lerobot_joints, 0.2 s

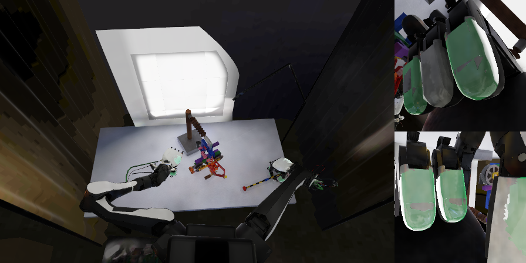R joints -101 -56 91 -3 77 -19, 356 -387 36, -32 70 -64, -91 -41 1, 7, tips 45 93 70, 49 60 74, 24 79 11, 36 79 -5, 51 78 -21. L joints 38 -29 26 -49 -32 114, 352 175 170, 9 -36 -93, 95 -26 19, 49, tips 19 -113 69, 21 -37 73, 16 -78 7, 32 -76 -5, 50 -74 -17. Camera -192 45 1306, 56 2 -83, 3 -100 0
{"right_j1.pos": -100.7, "right_j2.pos": -56.1, "right_j3.pos": 91.3, "right_j4.pos": -2.7, "right_j5.pos": 76.6, "right_j6.pos": -18.9, "right_grip.pos": 7, "right_thumb_x.pos": 45.1, "right_thumb_y.pos": 93.3, "right_thumb_z.pos": 70.5, "right_index_x.pos": 48.6, "right_index_y.pos": 60.1, "right_index_z.pos": 74.2, "right_middle_x.pos": 24.3, "right_middle_y.pos": 78.9, "right_middle_z.pos": 10.7, "right_ring_x.pos": 36.1, "right_ring_y.pos": 79.1, "right_ring_z.pos": -5.5, "right_little_x.pos": 50.8, "right_little_y.pos": 77.7, "right_little_z.pos": -20.7, "left_j1.pos": 37.7, "left_j2.pos": -29.2, "left_j3.pos": 25.6, "left_j4.pos": -49.0, "left_j5.pos": -31.6, "left_j6.pos": 114.0, "left_grip.pos": 50, "left_thumb_x.pos": 19.2, "left_thumb_y.pos": -113.3, "left_thumb_z.pos": 69.4, "left_index_x.pos": 21.0, "left_index_y.pos": -36.8, "left_index_z.pos": 72.8, "left_middle_x.pos": 15.9, "left_middle_y.pos": -77.6, "left_middle_z.pos": 7.1, "left_ring_x.pos": 32.4, "left_ring_y.pos": -76.4, "left_ring_z.pos": -5.2, "left_little_x.pos": 49.5, "left_little_y.pos": -74.3, "left_little_z.pos": -17.5}

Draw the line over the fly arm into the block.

{"right_j1.pos": -100.7, "right_j2.pos": -55.3, "right_j3.pos": 91.0, "right_j4.pos": -2.4, "right_j5.pos": 76.8, "right_j6.pos": -18.7, "right_grip.pos": 0, "right_thumb_x.pos": 45.2, "right_thumb_y.pos": 93.3, "right_thumb_z.pos": 70.5, "right_index_x.pos": 48.6, "right_index_y.pos": 60.0, "right_index_z.pos": 74.3, "right_middle_x.pos": 24.3, "right_middle_y.pos": 78.9, "right_middle_z.pos": 10.7, "right_ring_x.pos": 36.1, "right_ring_y.pos": 79.1, "right_ring_z.pos": -5.4, "right_little_x.pos": 50.8, "right_little_y.pos": 77.7, "right_little_z.pos": -20.7, "left_j1.pos": 37.8, "left_j2.pos": -29.1, "left_j3.pos": 25.6, "left_j4.pos": -48.9, "left_j5.pos": -31.6, "left_j6.pos": 114.0, "left_grip.pos": 57, "left_thumb_x.pos": 19.3, "left_thumb_y.pos": -113.1, "left_thumb_z.pos": 69.4, "left_index_x.pos": 21.1, "left_index_y.pos": -37.6, "left_index_z.pos": 72.7, "left_middle_x.pos": 15.9, "left_middle_y.pos": -77.6, "left_middle_z.pos": 7.0, "left_ring_x.pos": 32.4, "left_ring_y.pos": -76.4, "left_ring_z.pos": -5.2, "left_little_x.pos": 49.6, "left_little_y.pos": -74.3, "left_little_z.pos": -17.5}
